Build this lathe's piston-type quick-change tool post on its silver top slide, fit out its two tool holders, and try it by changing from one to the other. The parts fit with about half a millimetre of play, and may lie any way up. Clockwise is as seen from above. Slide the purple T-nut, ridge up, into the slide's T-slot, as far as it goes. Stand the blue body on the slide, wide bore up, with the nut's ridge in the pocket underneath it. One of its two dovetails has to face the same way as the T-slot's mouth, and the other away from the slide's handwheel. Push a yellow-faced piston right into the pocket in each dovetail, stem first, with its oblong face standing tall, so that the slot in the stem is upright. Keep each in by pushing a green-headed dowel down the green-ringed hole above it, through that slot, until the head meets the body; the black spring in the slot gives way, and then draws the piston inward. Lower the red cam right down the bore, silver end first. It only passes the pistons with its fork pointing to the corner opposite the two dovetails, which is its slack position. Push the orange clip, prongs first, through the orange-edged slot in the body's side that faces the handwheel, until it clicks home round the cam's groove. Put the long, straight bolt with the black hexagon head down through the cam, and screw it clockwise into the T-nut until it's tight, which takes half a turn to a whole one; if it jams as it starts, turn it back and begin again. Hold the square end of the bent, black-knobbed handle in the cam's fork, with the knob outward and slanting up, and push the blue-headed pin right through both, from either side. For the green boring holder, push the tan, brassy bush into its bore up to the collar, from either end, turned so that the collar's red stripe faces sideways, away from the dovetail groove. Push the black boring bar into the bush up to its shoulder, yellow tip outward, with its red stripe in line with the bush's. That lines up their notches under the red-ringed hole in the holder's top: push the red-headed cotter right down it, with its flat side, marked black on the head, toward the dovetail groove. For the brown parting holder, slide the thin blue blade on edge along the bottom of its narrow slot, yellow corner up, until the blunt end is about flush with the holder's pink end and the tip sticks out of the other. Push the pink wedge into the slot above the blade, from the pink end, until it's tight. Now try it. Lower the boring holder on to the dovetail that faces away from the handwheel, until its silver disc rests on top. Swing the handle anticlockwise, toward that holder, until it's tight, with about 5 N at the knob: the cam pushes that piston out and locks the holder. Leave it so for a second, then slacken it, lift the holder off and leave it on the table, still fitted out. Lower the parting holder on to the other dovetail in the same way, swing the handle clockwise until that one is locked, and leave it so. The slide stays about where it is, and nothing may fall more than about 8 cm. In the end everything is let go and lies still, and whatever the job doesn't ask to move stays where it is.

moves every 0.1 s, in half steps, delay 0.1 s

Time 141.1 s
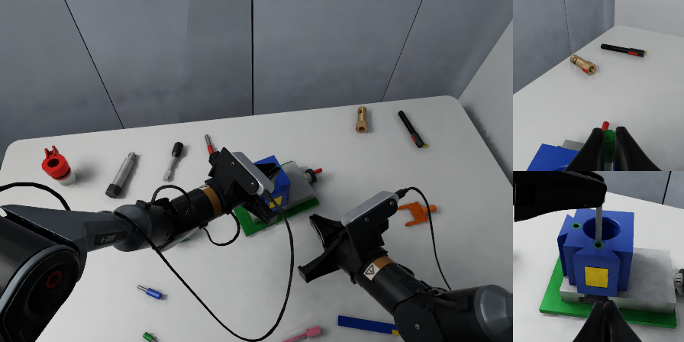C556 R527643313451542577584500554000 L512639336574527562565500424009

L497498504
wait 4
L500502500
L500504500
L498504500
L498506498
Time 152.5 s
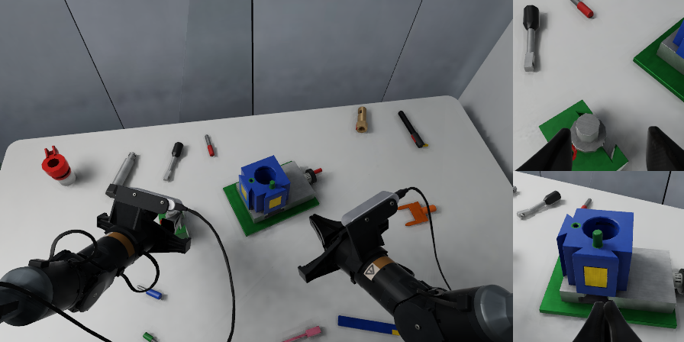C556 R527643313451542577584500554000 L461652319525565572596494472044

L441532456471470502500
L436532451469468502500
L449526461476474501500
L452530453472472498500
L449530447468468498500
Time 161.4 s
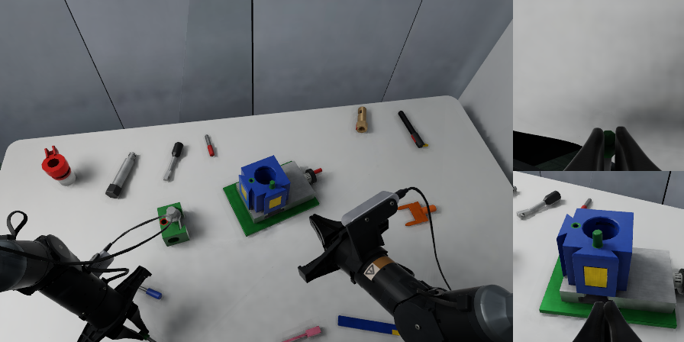C556 R527643313451542577584500554000 L454671272540589476550501586009

L491480507511510506492
L482460512520520513492
L478454511526528518492
L479460507528530520492
L481468506528532520492
L483476508528532520492
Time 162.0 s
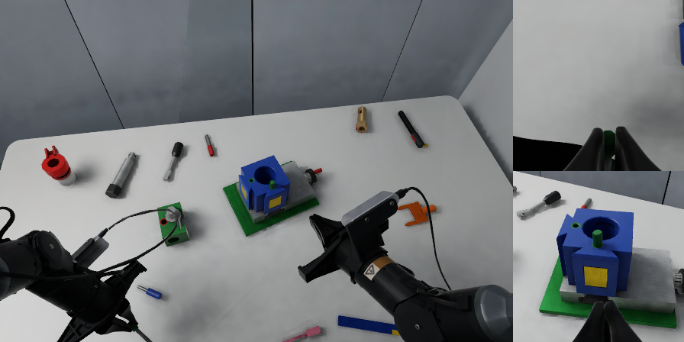C556 R527643313451542577584500554000 L451663274528595486562493578009

L485482510528532520492
L485484518530530520492
L488484529534530519492
L489484537534530519492
L494484544536532517492
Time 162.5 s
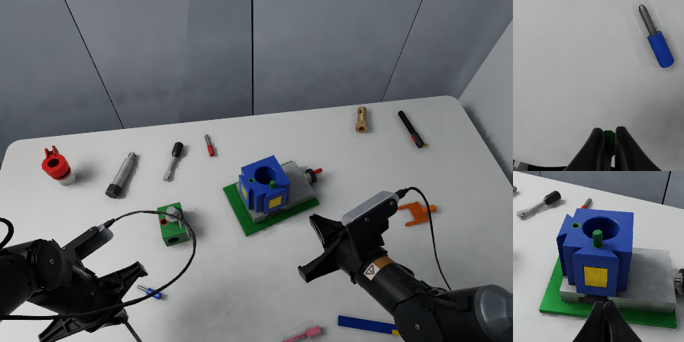C556 R527643313451542577584500554000 L448658277514599500579489561009

L497482550536532517492
L505480557536534515492
L508476562536534515492
L515472571537536513492
L520466579539536511492
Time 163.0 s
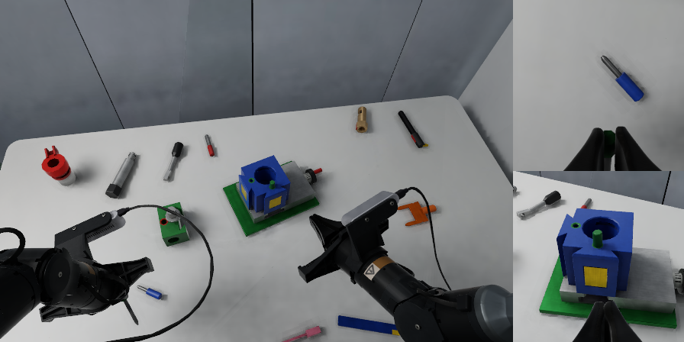C556 R527643313451542577584500554000 L447655285506598519591487540009

L527460586541536511492
L533458587541536509492
L541458588539534509492
L545460587537534507492
L538470566527526506492
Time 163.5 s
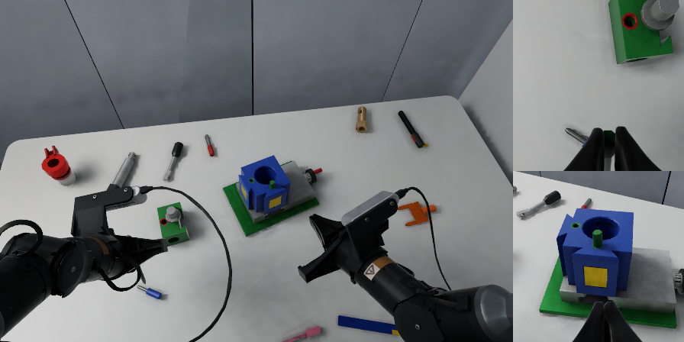C556 R527643313451542577584500554000 L452648300506591540598486516009

L542470564527526506492
L548470567530528504492
L546472563526524503492
L552468563528526502492
L560466566528526502492
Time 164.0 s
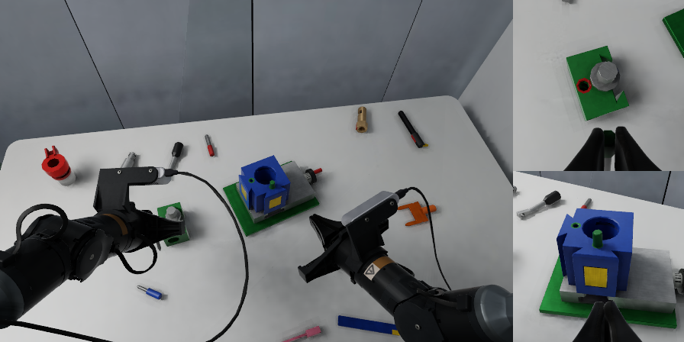C556 R527643313451542577584500554000 L459643312511584553599489498009

L558470562526526501492
L564470563528526502492
L569470562528528502492
L569470560528526500492
L573470558529526498492
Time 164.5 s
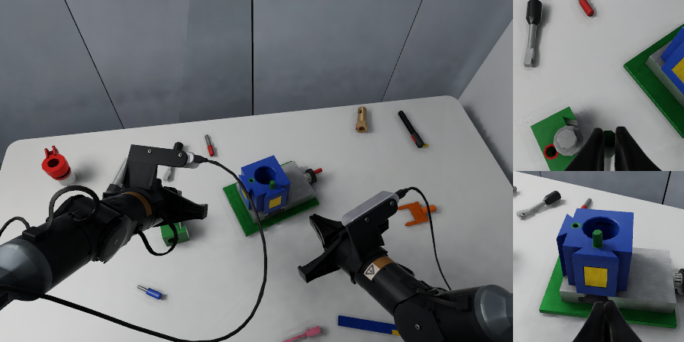C556 R527643313451542577584500554000 L469639323519576563598492480009

L579472557529528498492
L578474553527528497492
L584478549527528497492
L585482544525528497492
L582484539525528495492
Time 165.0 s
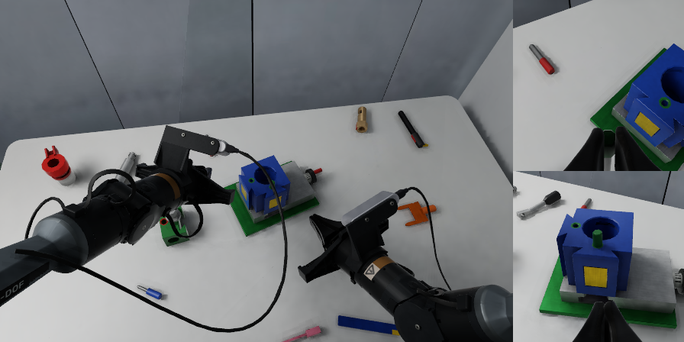C556 R527643313451542577584500554000 L482636333529566569593495465009

L563488528519522496492
L556492520517518494492
L552496515515516494492
L551496513515516494492
L545494512513514494492
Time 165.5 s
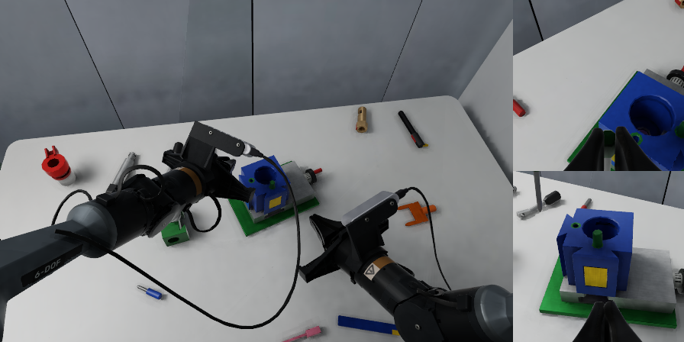C556 R527643313451542577584500554000 L492636337538559571588500452009

L541492511511512493492
L537492509511512493492
L535494507511510493492
L535494507509510493492
L531492506509510495492
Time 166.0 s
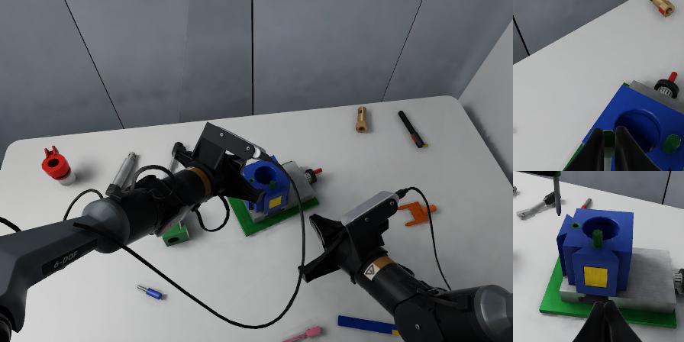C556 R527643313451542577584500554000 L496637339543556571585501447009

L526494505507506495492
L522494503507506495492
L518494502507504495492
L516492502505504495492
L514494502505502495492
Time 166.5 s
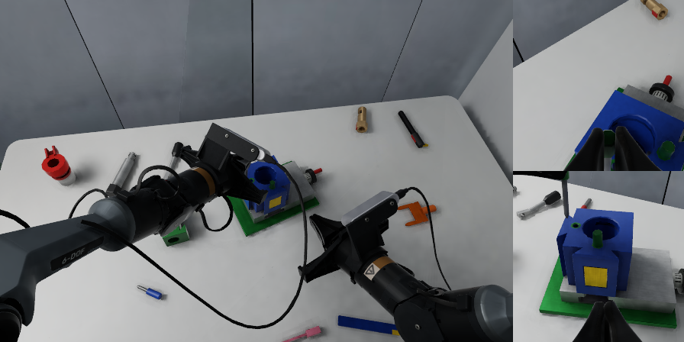C556 R527643313451542577584500554000 L498637340545555571584502445009

L514494502505502495492
L514494502504504497492
L512496500
L508498499
L504498501
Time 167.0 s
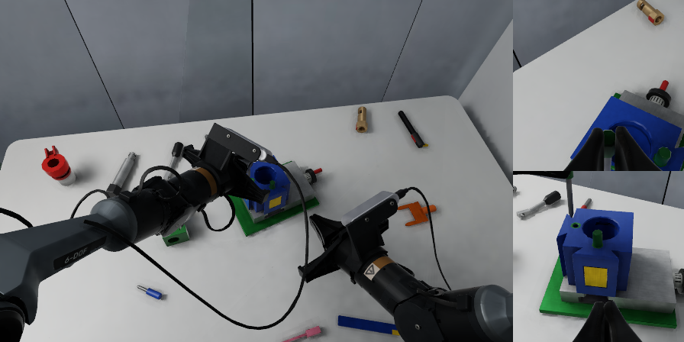C556 R527643313451542577584500554000 L499637340547553571583501444009

hold
hold
hold
L500502502
L500504502
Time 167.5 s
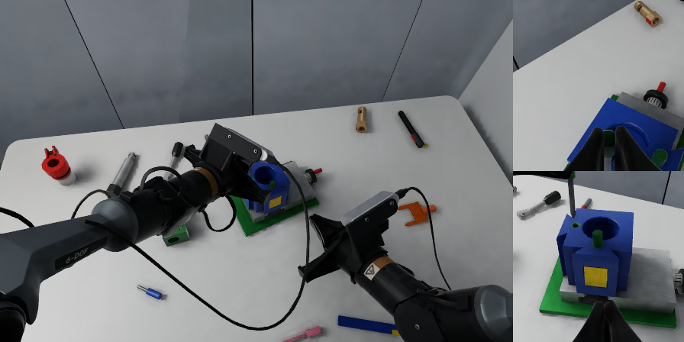C556 R527643313451542577584500554000 L500637340547553571583501444009

L500504502
L500504502
L500504502
L500506502
L500504502
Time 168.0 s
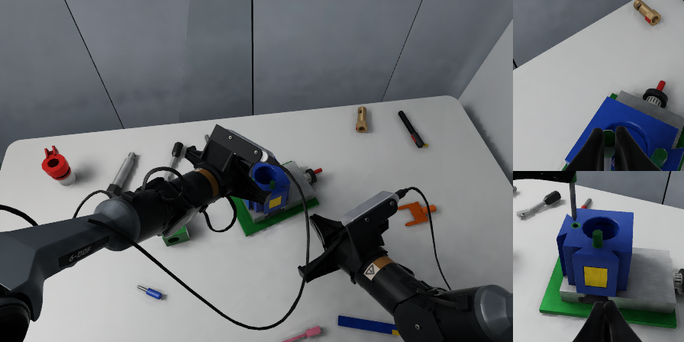C556 R527643313451542577584500554000 L500638340547553571583501444009

hold
hold
hold
hold
L500502500
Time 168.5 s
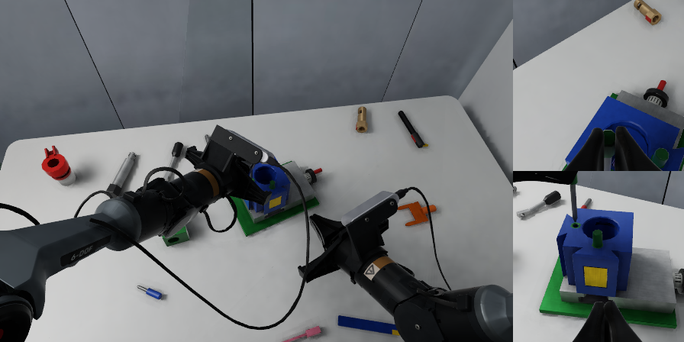C556 R527643313451542577584500554000 L500638340547553571583501444009

L500506500
L500508500
L500508500
L500510498
L498510498
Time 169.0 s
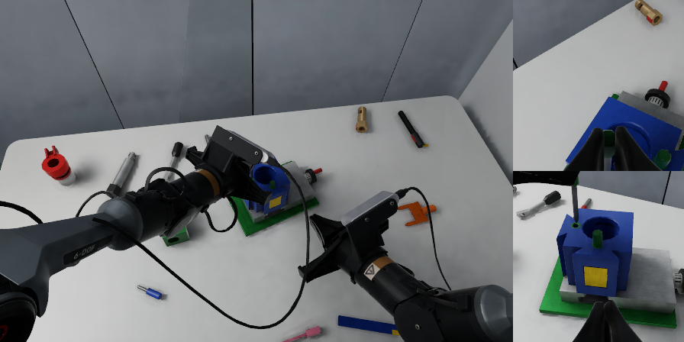C556 R527643313451542577584500554000 L500639340547552571583501444009

L498510498
L499512496
L497512496
L497510496
L497510496
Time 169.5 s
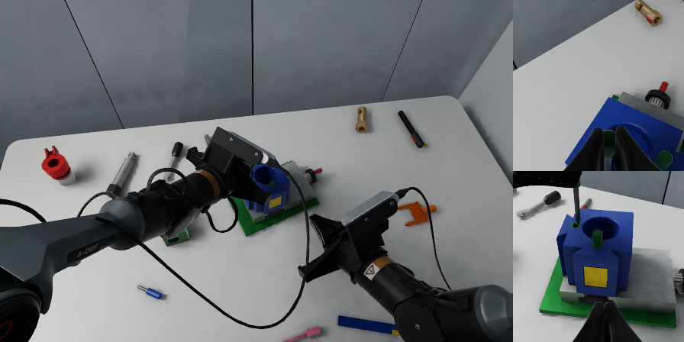C556 R527643313451542577584500554000 L501639341548551571583501444009

L497510496
L497510496
L497508496
L497508496
L497508496
L497508496
L496508497
L496508497
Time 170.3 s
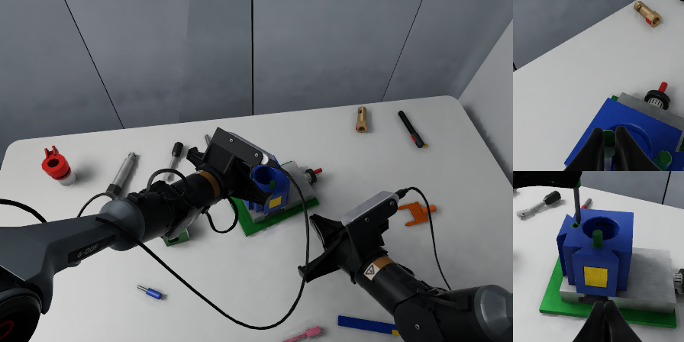C556 R527643313451542577584500554000 L501639341548551571583501444009

L496506497
L496506497
L498506498
L498506498
L498506498
L498506498
L498506498
L498506498
L498504498
L498504498
L498504498
L498504498
hold
L496496499
L494488499
L494482497
L498468500503500496492
L501466504505502495492
L503466506507502495492
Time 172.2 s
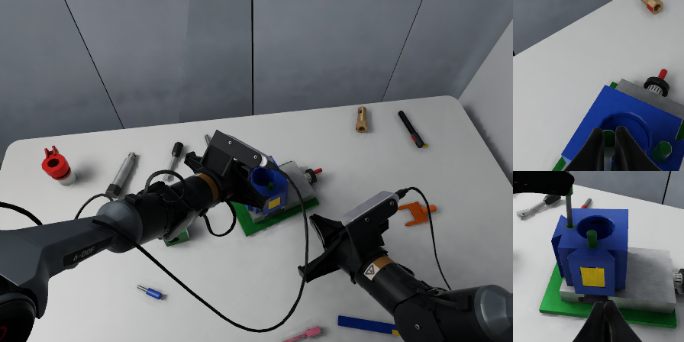C556 R527643313451542577584500554000 L499641339546555569583500445009

L505468509509502495492
L505468511509502495492
L505468511509500495492
L505468511509500495492
L505470511509502495492
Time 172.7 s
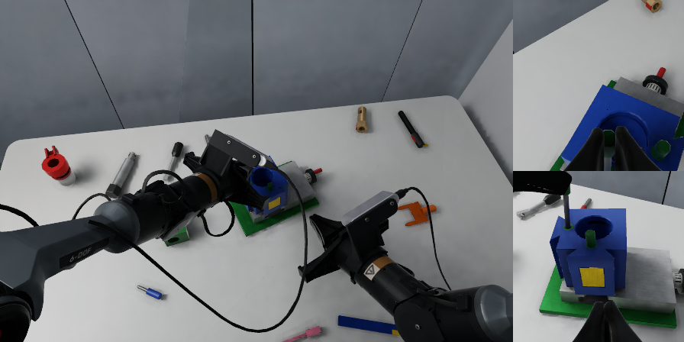C556 R527643313451542577584500554000 L499640338547556569583500444009

L505476509508502497492
L505480509506500497492
L507482507506500497492
L507486507504500497492
L505490505
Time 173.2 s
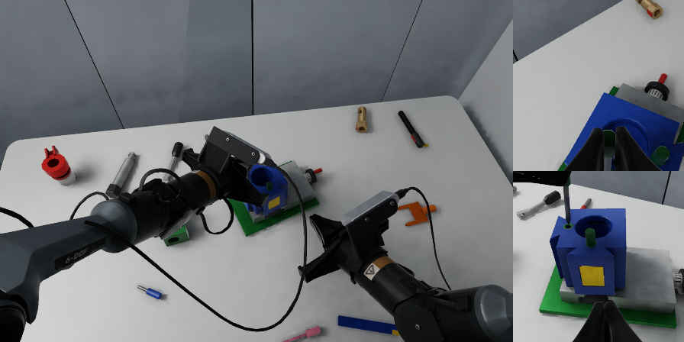C556 R527643313451542577584500554000 L499638339547554570583501444009

L504494503
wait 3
L502502500
L504504501
L504506501
L506508499
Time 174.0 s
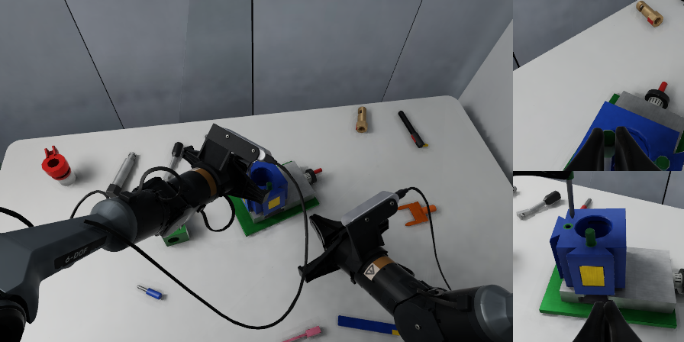C556 R527643313451542577584500554000 L499637340547552571584500445009

L508510499
L510512497
L508514497
L506512497
L504512497
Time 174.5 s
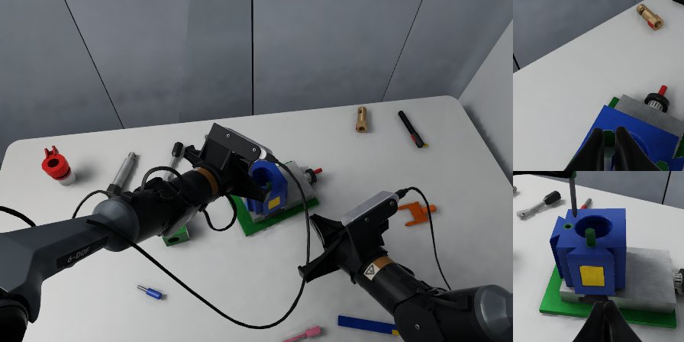C556 R527643313451542577584500554000 L500637340547552572584500445009

L504512497
L504512497
L504510497
L504506499
hold
hold
